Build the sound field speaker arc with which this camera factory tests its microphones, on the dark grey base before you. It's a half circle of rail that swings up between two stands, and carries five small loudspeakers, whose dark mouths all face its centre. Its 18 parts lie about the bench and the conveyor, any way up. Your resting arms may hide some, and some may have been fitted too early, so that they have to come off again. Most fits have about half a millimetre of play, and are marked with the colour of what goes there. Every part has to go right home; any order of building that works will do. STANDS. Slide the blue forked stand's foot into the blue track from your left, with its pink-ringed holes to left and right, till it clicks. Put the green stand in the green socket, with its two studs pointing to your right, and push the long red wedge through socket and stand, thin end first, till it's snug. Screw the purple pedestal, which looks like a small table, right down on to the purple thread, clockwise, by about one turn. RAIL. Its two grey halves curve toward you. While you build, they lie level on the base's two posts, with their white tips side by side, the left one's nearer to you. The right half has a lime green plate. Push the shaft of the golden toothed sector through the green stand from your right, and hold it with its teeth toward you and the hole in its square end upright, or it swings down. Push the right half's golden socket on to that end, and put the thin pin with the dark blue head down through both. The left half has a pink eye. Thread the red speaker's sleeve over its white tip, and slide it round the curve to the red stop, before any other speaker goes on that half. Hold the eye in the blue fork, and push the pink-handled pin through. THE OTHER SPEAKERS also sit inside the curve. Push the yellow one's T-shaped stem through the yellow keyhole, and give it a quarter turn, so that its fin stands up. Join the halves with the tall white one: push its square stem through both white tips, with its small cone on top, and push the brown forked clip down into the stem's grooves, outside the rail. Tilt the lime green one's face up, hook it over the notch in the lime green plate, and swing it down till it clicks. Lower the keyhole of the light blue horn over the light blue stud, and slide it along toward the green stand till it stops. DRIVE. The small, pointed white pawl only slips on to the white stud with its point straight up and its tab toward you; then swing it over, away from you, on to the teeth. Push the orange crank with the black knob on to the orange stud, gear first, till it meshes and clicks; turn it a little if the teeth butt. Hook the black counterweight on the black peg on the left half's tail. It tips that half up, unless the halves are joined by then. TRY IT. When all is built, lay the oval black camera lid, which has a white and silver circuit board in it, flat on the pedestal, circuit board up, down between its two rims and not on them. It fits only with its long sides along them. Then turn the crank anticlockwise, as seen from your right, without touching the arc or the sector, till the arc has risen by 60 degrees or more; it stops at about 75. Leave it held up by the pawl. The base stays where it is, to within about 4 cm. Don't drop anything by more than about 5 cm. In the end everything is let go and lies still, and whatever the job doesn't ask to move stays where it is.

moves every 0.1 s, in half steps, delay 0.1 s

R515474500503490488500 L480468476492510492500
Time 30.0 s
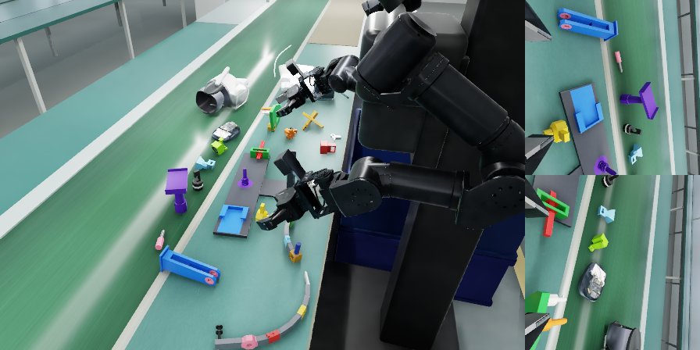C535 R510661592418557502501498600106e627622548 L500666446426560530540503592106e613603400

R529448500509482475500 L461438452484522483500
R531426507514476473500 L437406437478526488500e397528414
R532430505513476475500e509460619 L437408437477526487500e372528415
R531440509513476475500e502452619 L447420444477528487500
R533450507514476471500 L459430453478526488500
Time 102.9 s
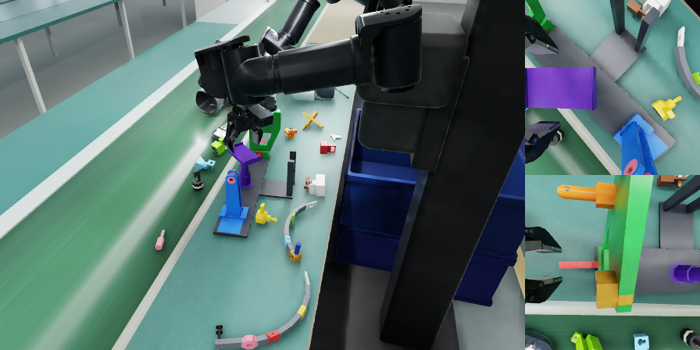C535 R502674579496597474401500516031e557554607 L487659516500600499417500444085e492573447

hold
hold
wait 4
L498518499502500499500
L498536499
L503538497
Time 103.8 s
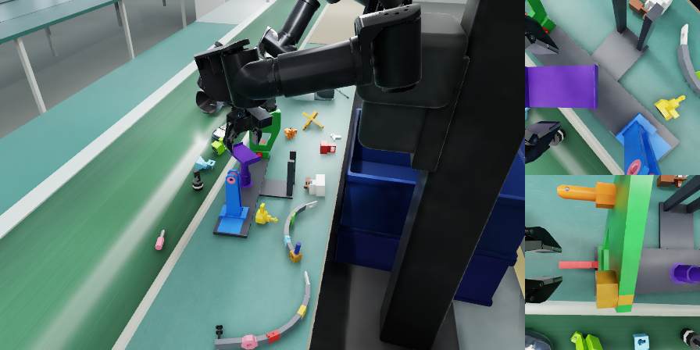C535 R502674579496597474401500516031e557554607 L486661516500600501417500444085e492575447

L506528500
L505516504
L505512504
L503506503
L506504502
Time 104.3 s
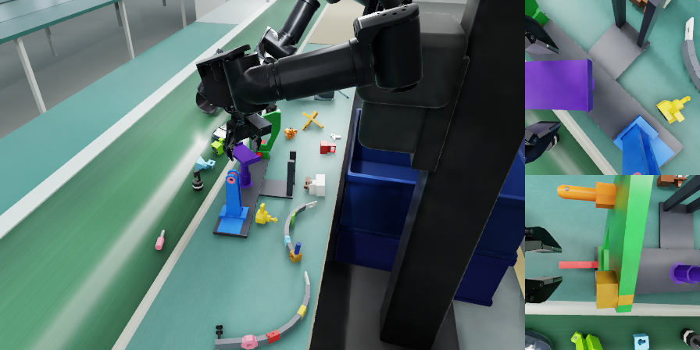C535 R502674579496597474401500516031e557554607 L486666515500600501418501443085e493578448

L504502501
L504502501
L504502501
L504502501
L503500503
hold
L501500502500502500463
L502500501500500500463
L500500500500500500473
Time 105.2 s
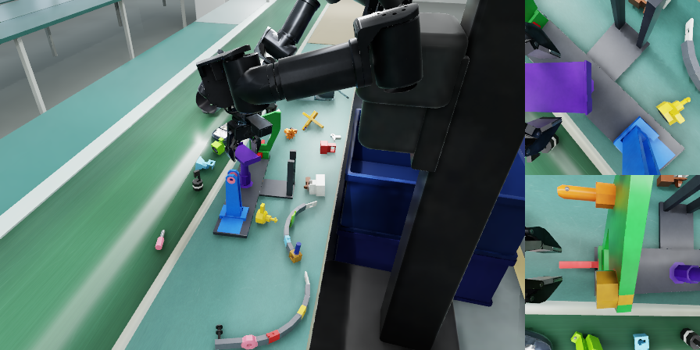C535 R502674579496597474401500516031e557554607 L486667516501600501417501444068e494578448

L498500499500500500489
L498500499500500500489
L498500499500500500489
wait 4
L500500500500532500490
L498500499500564500490
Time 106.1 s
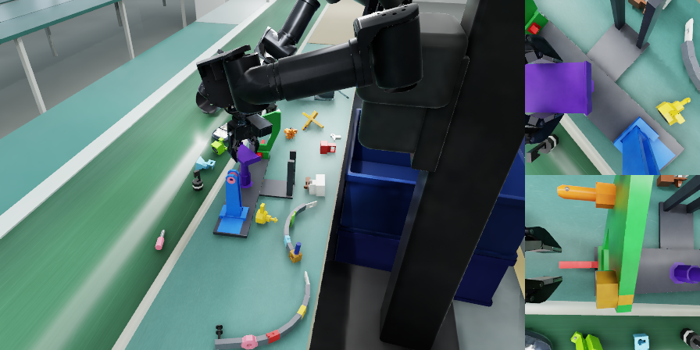C535 R502674579496597474401500516031e557554607 L486667516501600501415502448060e494577449

L498500499498576501490
L500500500499576502490
L500500500499576504490
L498500499499576504490
L498500499499578504490
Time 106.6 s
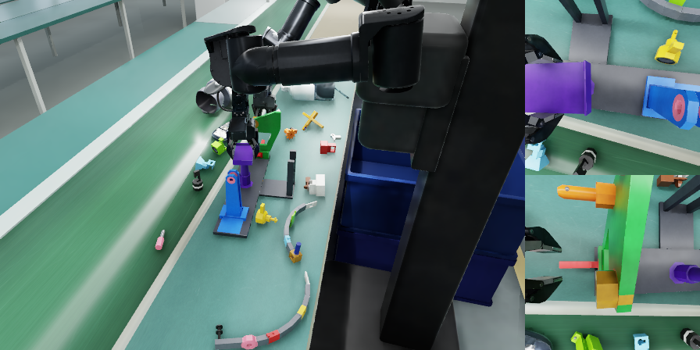C535 R502674579496597474401500516031e557554607 L487667516503600501401502511060e493569455

L499500498499580504490
L497500497501580504490e494464490
L497500497501578502490e494476484
L498500499499574502490
L498500499499576502490
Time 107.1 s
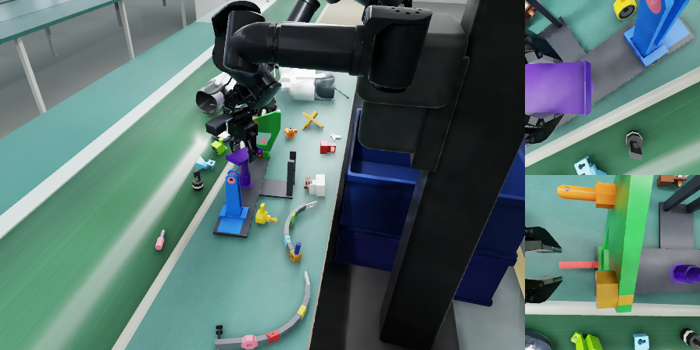C535 R502674579496597474401500516031e557554607 L487668516502600499431502573060e492559454

L498500499501578502490e496492484
L498500499502576501490e495502480
L498502499500572500490
L498500501500574500490
L499500502500576500490
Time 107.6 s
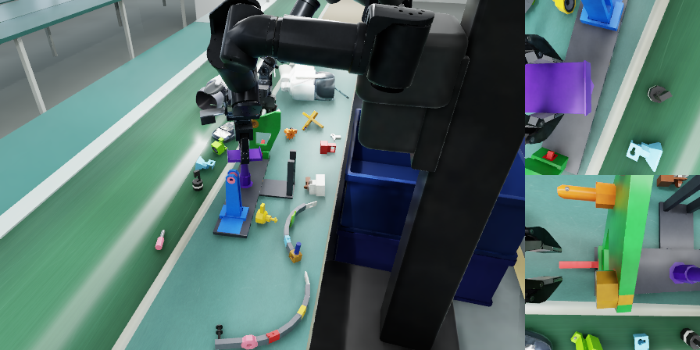C535 R502674579496597474401500516031e557554607 L487668516500600499495501600060e491556452

L499500502500574500490
L499500502500542500490
L499500502500510500490
hold
hold
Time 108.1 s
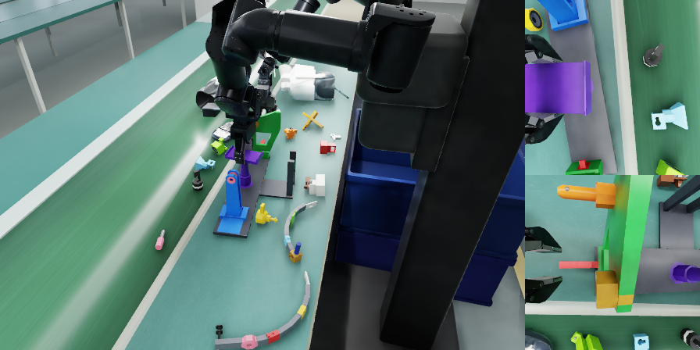C535 R502674579496597474401500516031e557554607 L487668516500600499534501594060e492554456

L499498502502500501526
L499498502502500501526
L502500499500502500521
L504502499500502500506
hold
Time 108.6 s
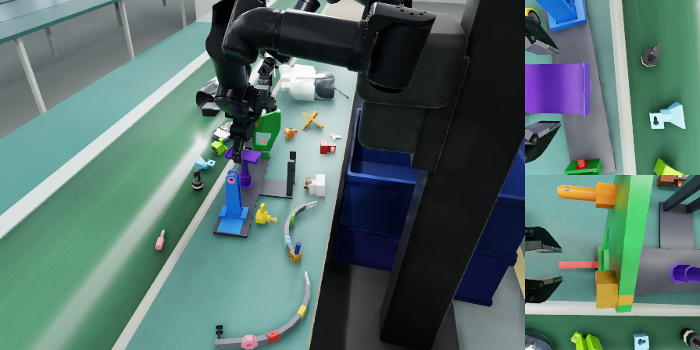C535 R502674579496597474401500516031e557554607 L486668516499600499534501594084e492553456

hold
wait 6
L500470500
L500440500
L493450502500468500500
L493480502500438500500
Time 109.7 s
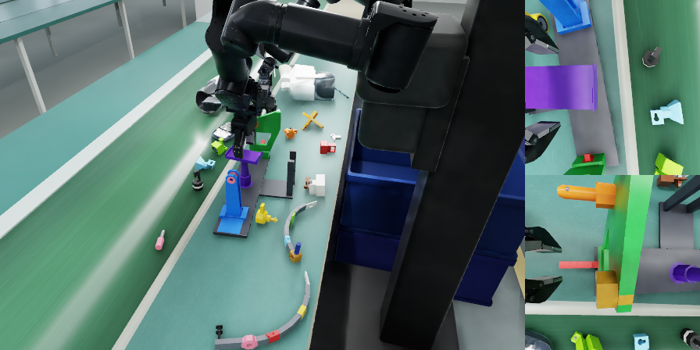C535 R502674579496597474401500516031e557554607 L487662516500600499530501595085e492550455

L501500496500430500500
L505502495501432498500
L505500497501432498500
L504500499501430498500e492544475
L506500502502430499500e492556477
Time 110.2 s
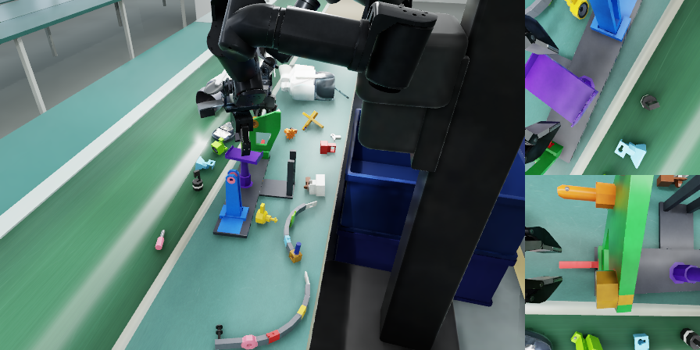C535 R502674579496597474401500516031e557554607 L485660516499600499468501595085e491551451

L512504501504428495500
L512502503503430497500
L507500504501430498500
L505502504501428498500
L506502508502428499500e513580506
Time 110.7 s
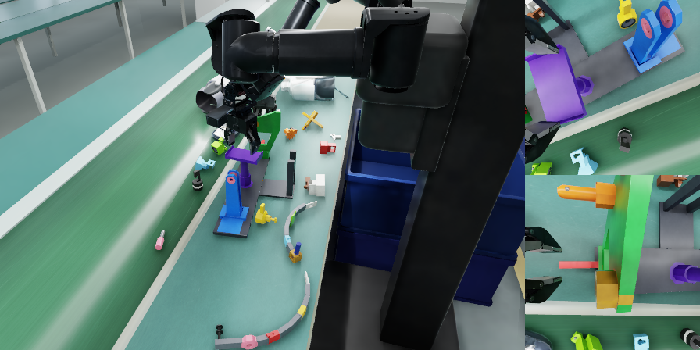C535 R502674579496597474401500516031e557554607 L485660515499600499417500556085e491563449

L511502507503428497500e521590506
L514504508504428495500
L512504508504428495500
L511504507504426495500
L498500501502418499500
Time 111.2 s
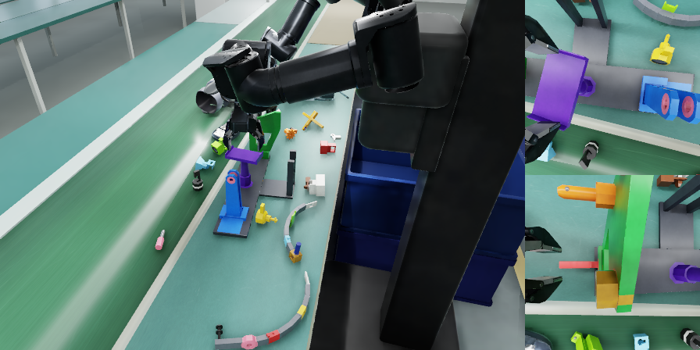C535 R502674579496597474401500516031e557554607 L487661516499600500400499500085e495580452

L498500499501408498500
L501500498501396496500
L495500488497388495500e495526436
L488502476491384493500e496530424
L490508468489394495500e504538424
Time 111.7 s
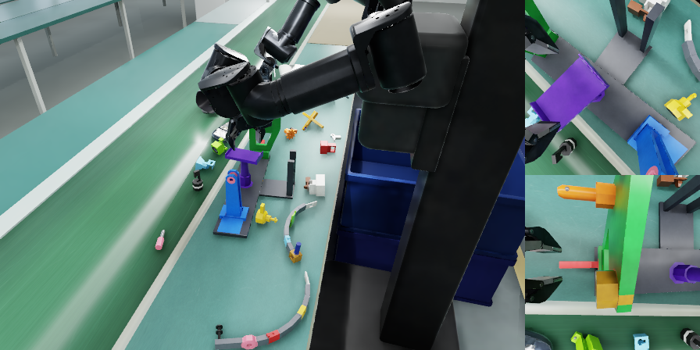C535 R502674579496597474401500516031e557554607 L487659519499600505418501443085e497587447

L503512476493414494500
L510506492499426496500
L507504498501458498500
L507504498501490498500
hold
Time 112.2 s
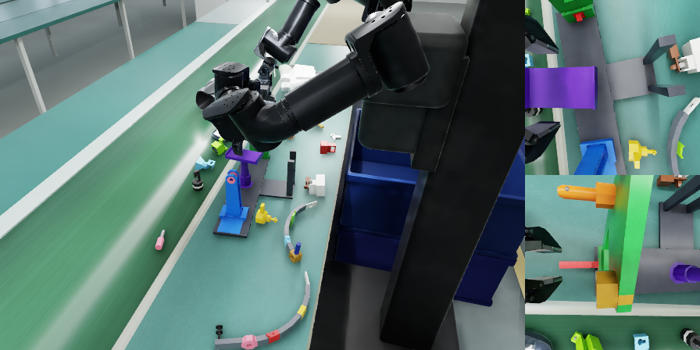C535 R502674579496597474401500516031e557554607 L487660516500600500466500406085e499595435

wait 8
L500520500
L500538500
L504538501
L506526502
L505514504
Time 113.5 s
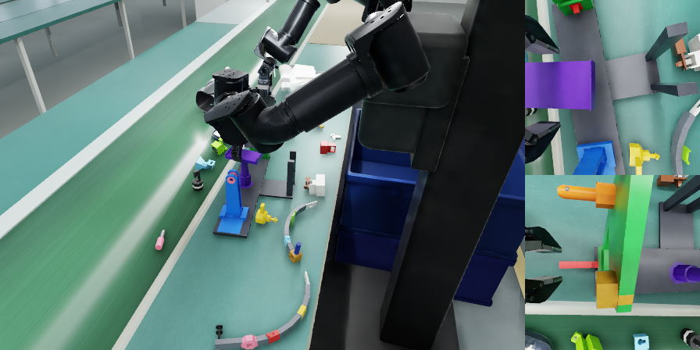C535 R502674579496597474401500516031e557554607 L486666516500600500466499406085e500596436

L505512504
L505506505
L503502503
L503500503
L503500503
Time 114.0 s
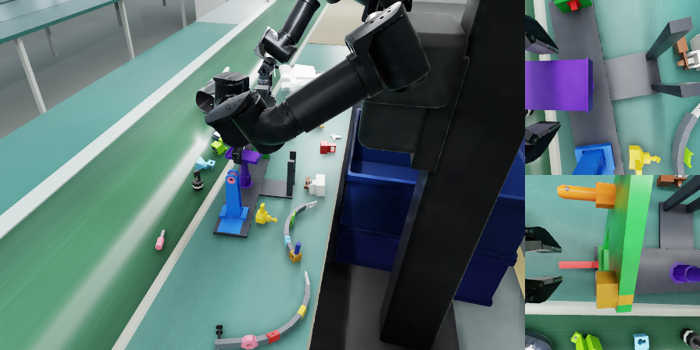C535 R502674579496597474401500516031e557554607 L486668516500600499466499406085e500597436

L503500503
L503500503
L503500503
L503500503
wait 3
L499500502501500498463
L500500500501500498463
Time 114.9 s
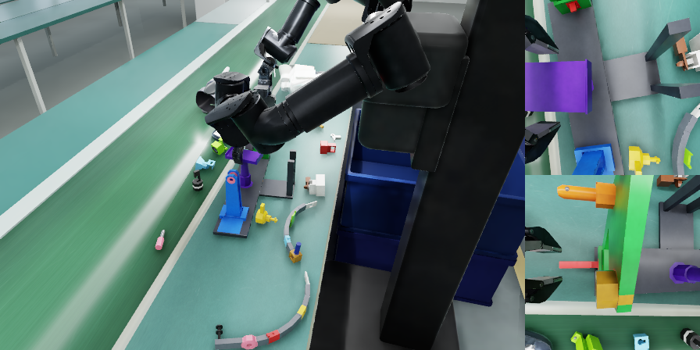C535 R502674579496597474401500516031e557554607 L487668516500600500466500406080e500596436

L498500499500500500473
L496500499500500500489
L498500499500500500489
L498498499500500500489
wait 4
L498500499500532500490
L498502499500564500490
L498500499499574502490
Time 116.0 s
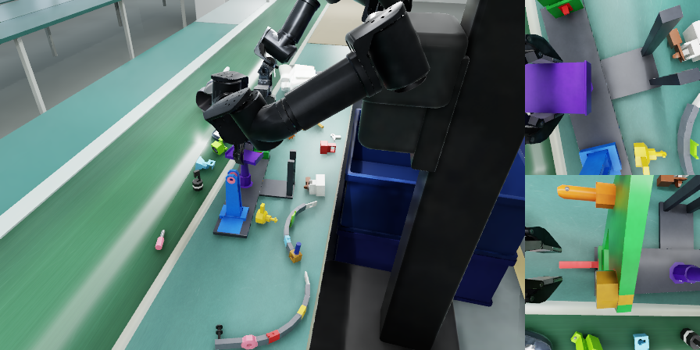C535 R502674579496597474401500516031e557554607 L487668516501600501451501413060e499594439

L498500499499574502490
L498500499498576501490
L498500501498576501490
L498500501498544501490
L499498502499510502490
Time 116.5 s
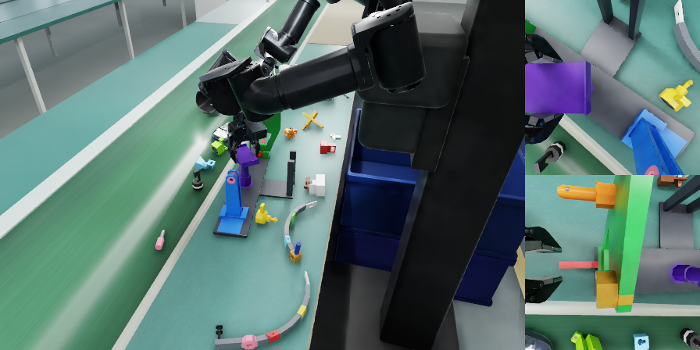C535 R502674579496597474401500516031e557554607 L487668516501600500408501460060e497584451

hold
hold
L500502500500516500490
L500502500500532500490
L499500502499540502490
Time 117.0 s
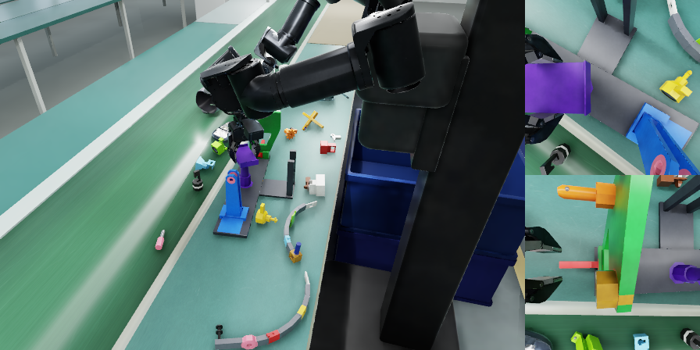C535 R502674579496597474401500516031e557554607 L487669516501600500405501469060e496582453

L500500500499540502490e487452511
L500500500499540502490e487446511
L500500500499540504490
L500500500499540504490
L500500500499540502490
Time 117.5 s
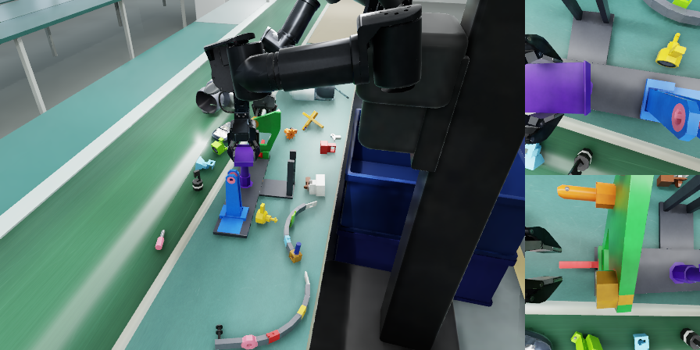C535 R502674579496597474401500516031e557554607 L487669516501600500400501503060e494573455

L500500500499542502490
L500500500499542502490
L500500500499540502490
L500500500499540502490
L500500500501540502490e494488490
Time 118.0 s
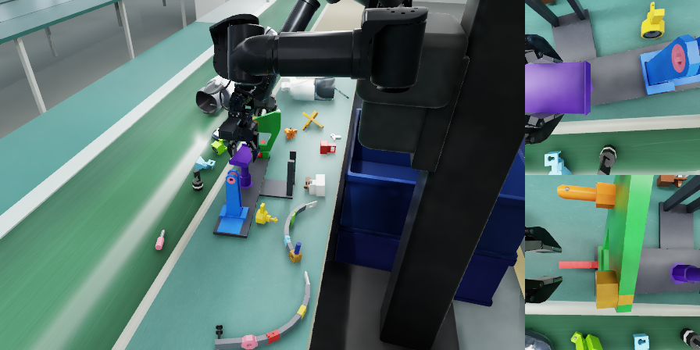C535 R502674579496597474401500516031e557554607 L487669516501600499407501537060e493565455

L501500498501540502490e495494486
L501502498500538500490
L500500500500500500490
L500500500500500500490
L502500501500506500490
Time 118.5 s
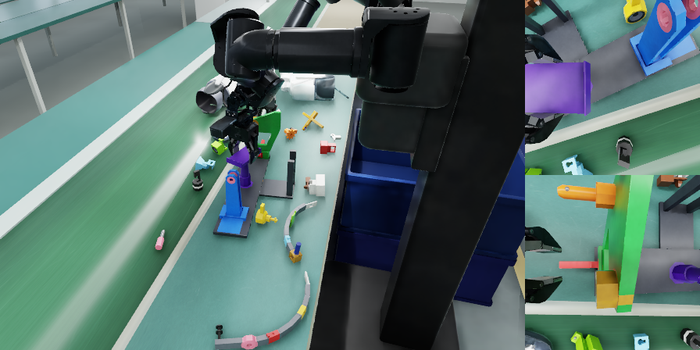C535 R502674579496597474401500516031e557554607 L487669516500600500418500557060e492563454

hold
hold
hold
L500500500500500500521
L500500500500500500521
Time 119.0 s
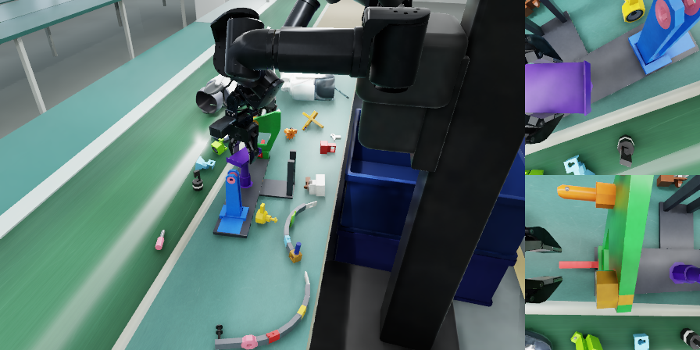C535 R502674579496597474401500516031e557554607 L487669516500600500419500559061e492562454

L500500500501500498517
L502502501501500498505
hold
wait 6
L500470500
L500442500
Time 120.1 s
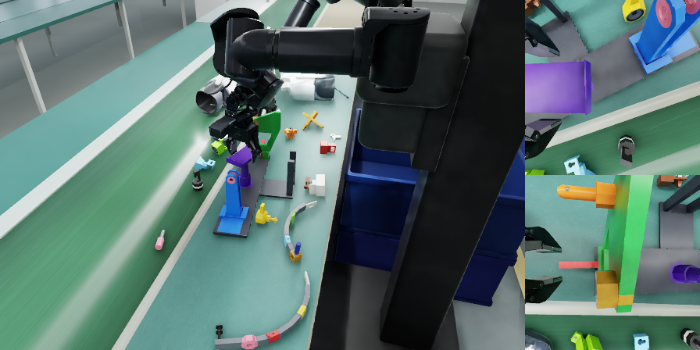C535 R502674579496597474401500516031e557554607 L487668515501600500419501559079e491562452

L498440491504492485500
L500456477507482467500
L496464464510474455500e484514415
L498462462511470451500e489522412
L500464461512468447500
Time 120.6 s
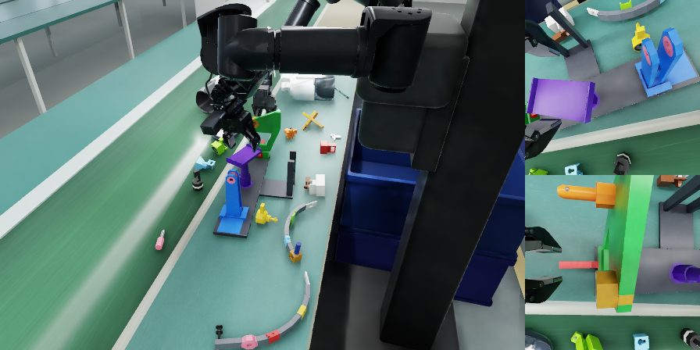C535 R502674579496597474401500516031e557554607 L488656510526596506415520548079e489559441

L502464463512468447500
L499466460511466451500
L499466460511466451500
L499464460511464451500
L499466460511464451500
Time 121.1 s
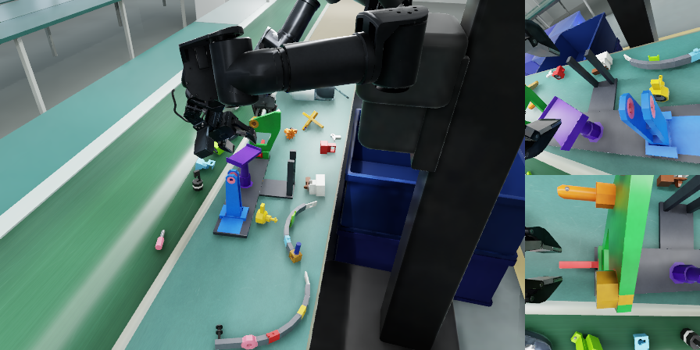C535 R502674579496597474401500516031e557554607 L490647500562573528422555528079e489564422

L499466458511464451500
L499466458509462451500
L500464456509460453500
L500464456508460455500
L500466454508460455500
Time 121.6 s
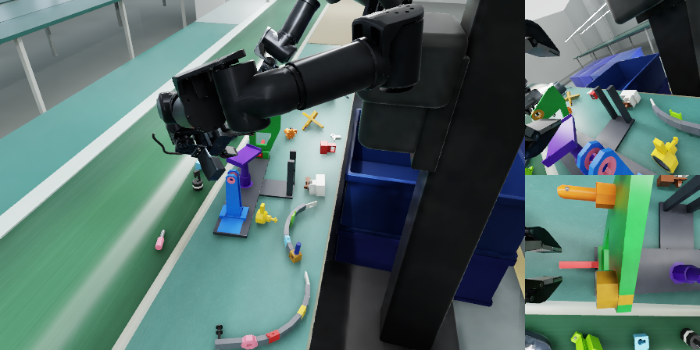C535 R502674579496597474401500516031e557554607 L490637490573539557446583512079e494569407

L500468456506460454500
L499476452506458454500
L500482448506458456500
L503492443504458455500
L503496443502456455500
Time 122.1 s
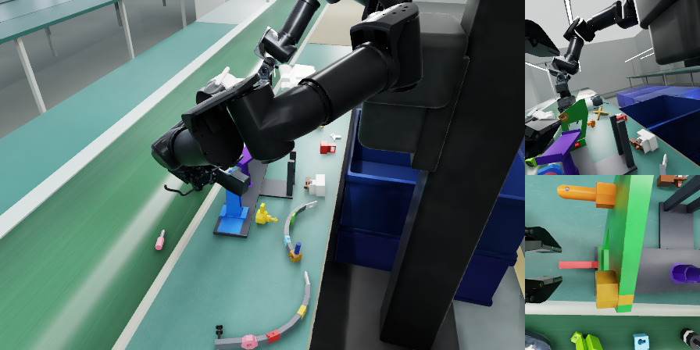C535 R502674579496597474401500516031e557554607 L489629479555507583482598505079e503573391

L504502441502456457500
L505504437502456457500
L507506438500456456500
L507506438498456456500
L507506438497456458500
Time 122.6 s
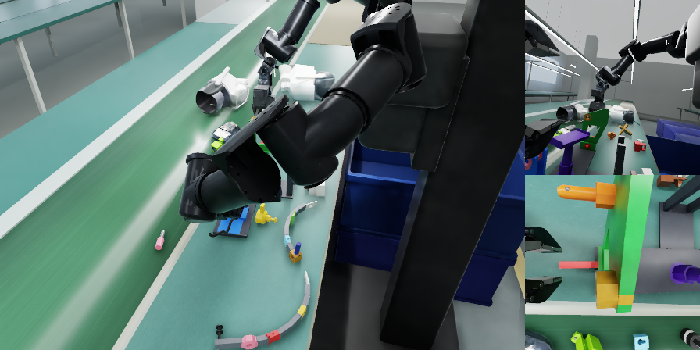C535 R502674579496597474401500516031e557554607 L489628464516490598519598507079e517573375

L507506436497456458500
L507506436497456458500
L507504436497454458500
L508504434495454457500
L510504434495456457500
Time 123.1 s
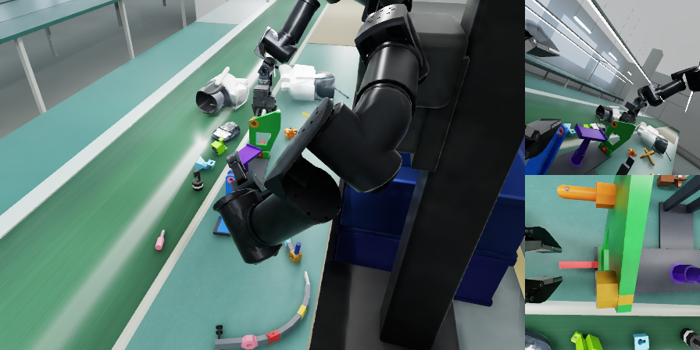C535 R502674579496597474401500516031e557554607 L488628448472495596549585519079e535566363

L510504434495456459500
L510502434493456459500
L510502432493456459500
L508500432495454459500e554424494
L508500432495454459500e543418502
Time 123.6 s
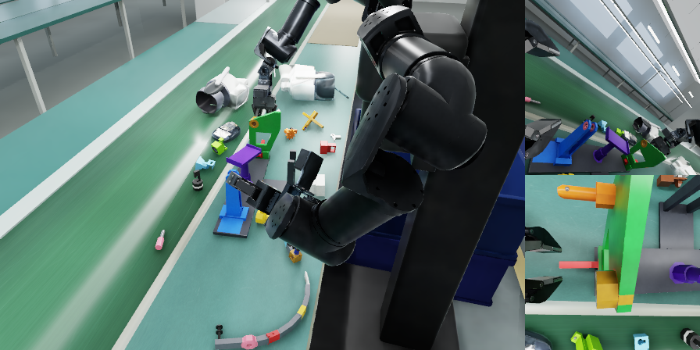C535 R502674579496597474401500516031e557554607 L488629430437517576565565539079e554553357

L514504435493458457500
L512506433493458459500
L508502432493456459500
L509512436493456459500
L508522442495458459500
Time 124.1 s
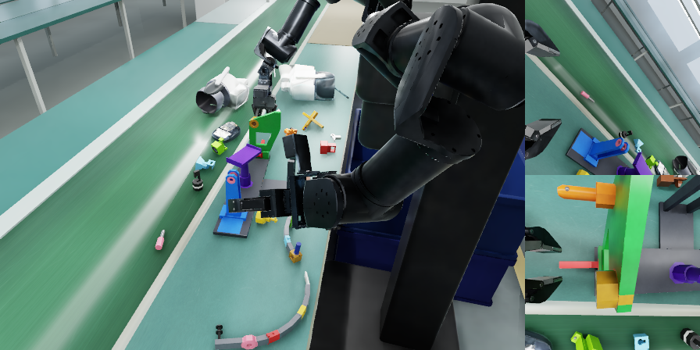C535 R502674579496597474401500516031e557554607 L489632411424548543564543564079e565535358

L507542452497458460500
L504554455495458459500
L505562460497460460500e462508496
L500564463499460460500e454520494
L502572457501460459500
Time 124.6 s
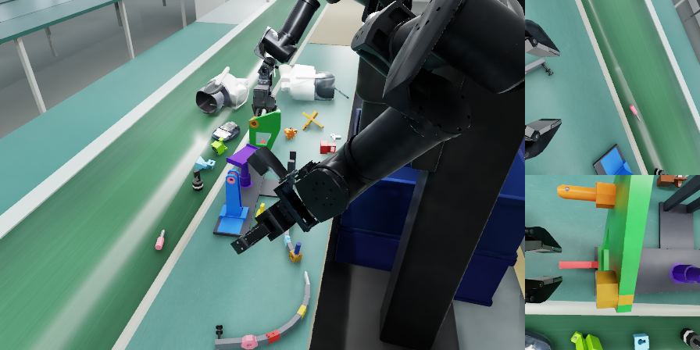C535 R502674579496597474401500516031e557554607 L492645395437577511546525586079e563532360

L498572454502460461500
L496576447502460461500
L494578446505458460500
L492578446508460463500
L492578446510462465500
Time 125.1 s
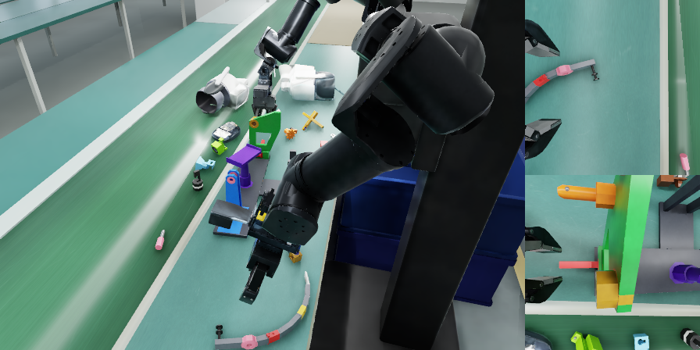C535 R502674579496597474401500516031e557554607 L494665382471595496516509598079e551543358

L494568453509468469500
L496558462507474473500
L495544472507480481500
L495534480506484487500
L498518491504492493500
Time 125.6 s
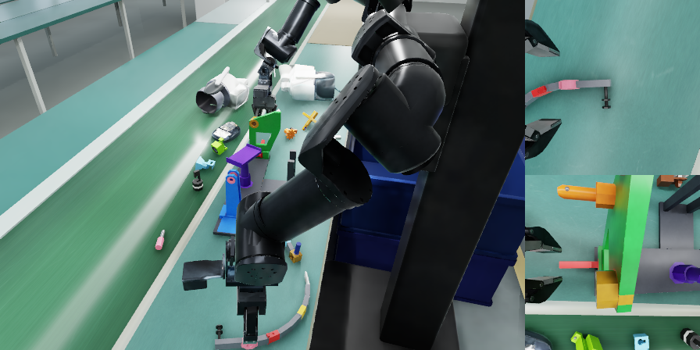C535 R502674579496597474401500516031e557554607 L494680371495600498493502600079e541557359

L498506501
L496500505
L496500505
L498500506
L499500504
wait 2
L499508502500500500460
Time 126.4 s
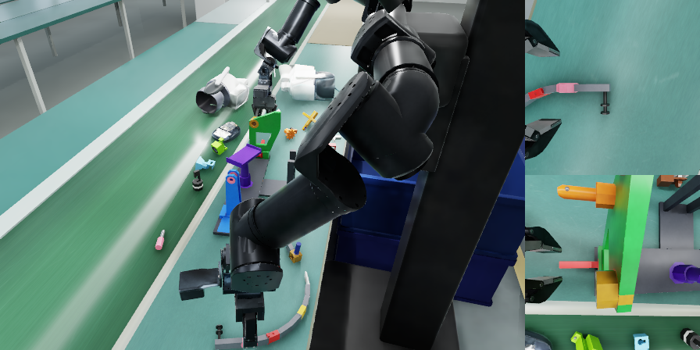C535 R502674579496597474401500516031e557554607 L494681370498600499491501600079e540559360

L499516502500500500460
L502522501500500500468
L505522497498500499487
L505522497
L505522497
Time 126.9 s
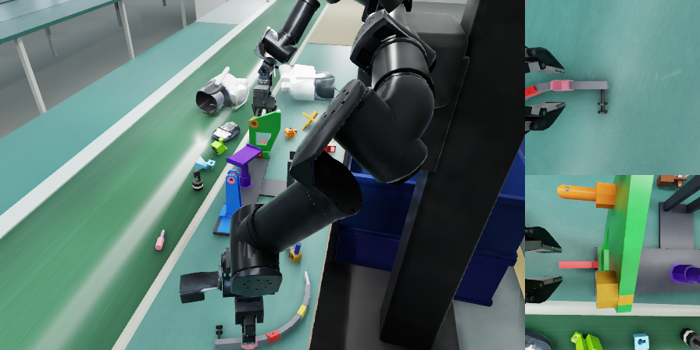C535 R502674579496597474401500516031e557554607 L493685371497600499491500600039e539562360

L505528497
L503534497
L503532497
L503524497
L503516497
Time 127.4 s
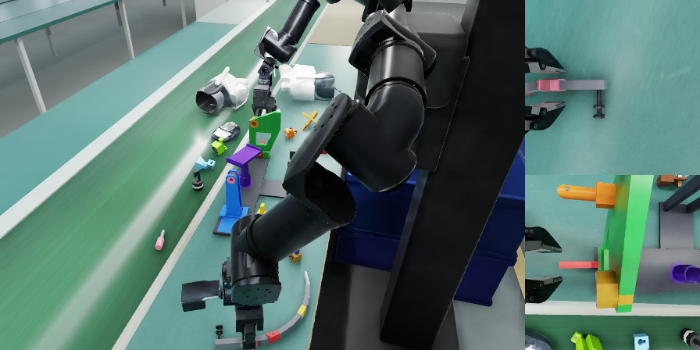C535 R502674579496597474401500516031e557554607 L493692371497600499491501600038e537566361

L503512497
L503508497
L505504497
L503502497
L503502497
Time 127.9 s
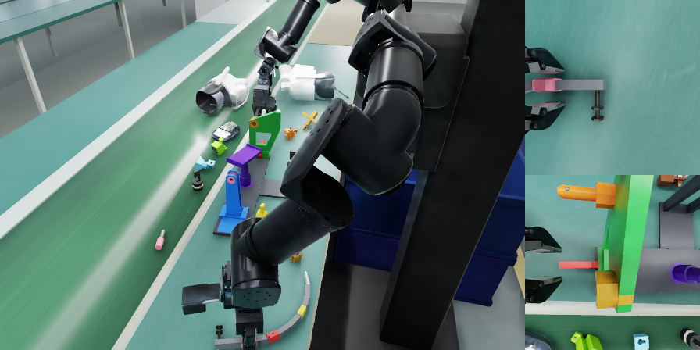C535 R502674579496597474401500516031e557554607 L494694371497600499491501600038e536568362

L503502497
L503502497
L503500497
hold
L501500498500500500468
L501500498500500500468
L501500498500500500478
L500500500500500500491
L500500500500500500491
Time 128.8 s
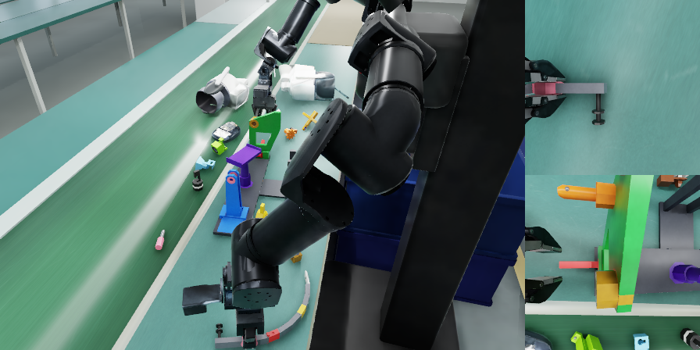C535 R502674579496597474401500516031e557554607 L494694371497600499491501600016e536567362

L500500500500500500491
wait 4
L500474500
L500448500
L490428528503500503490
L484422560507502504490
L479412590511504505490
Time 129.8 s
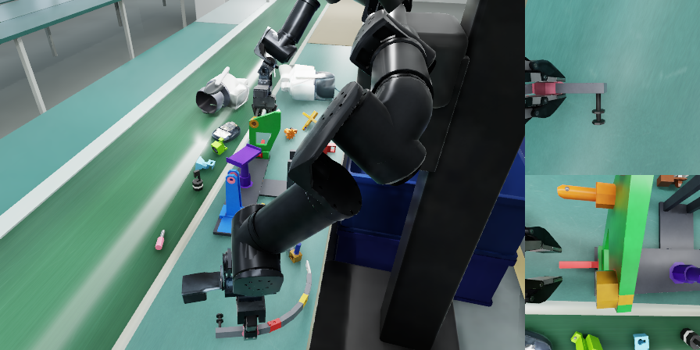C535 R502674579496597474401500516031e557554607 L494684374498600500491500600016e539561360

L475404599511502507490
L475402607512502508490
L477402608513504506490
L475402605513504506490
L473402605512504508490
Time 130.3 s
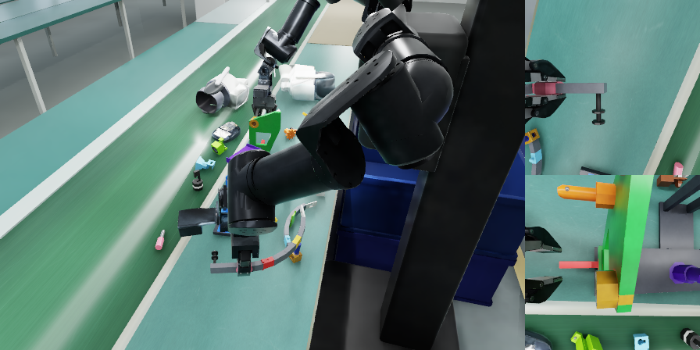C535 R502674579496597474401500516031e557554607 L490661399495599510492490599016e543553359

L476402603512502508490
L477402606513502506490
L476402603511504507490
L477402608512504508490
L477410614514504508490
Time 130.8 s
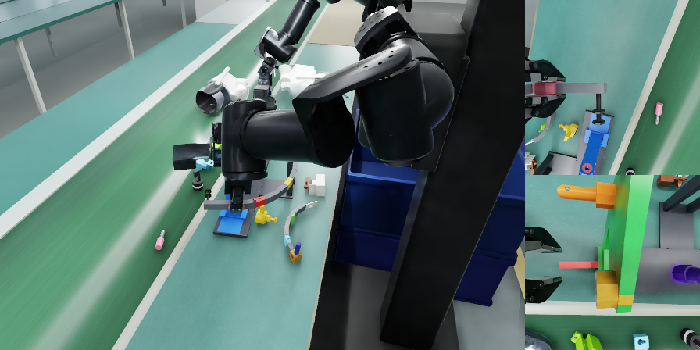C535 R502674579496597474401500516031e557554607 L486638424492598519493480598016e541553359

L476416618514504508490
L476444630515504506490
L476470639517504507490
L480488646517506505490
L479492644517506507490e426606567
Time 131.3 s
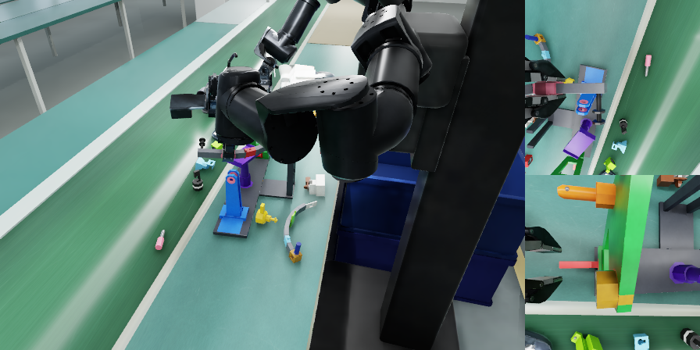C535 R502674579496597474401500516031e557554607 L480625454488594531496468595016e528564366

L479494646517504507490e432612581
L483500645518502501490
L483498636516504502490
L480496632515502504490
L484496612513502504490
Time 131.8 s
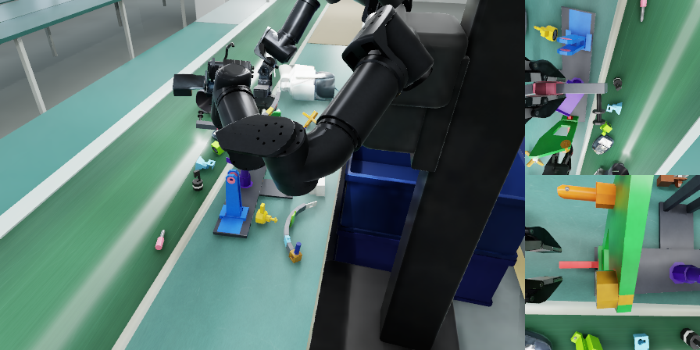C535 R502674579496597474401500516031e557554607 L474624489484589543500456590016e512586385

L488496594512502503490
L490496568508502502490
L494496552506502502490
L494496528
L499496512
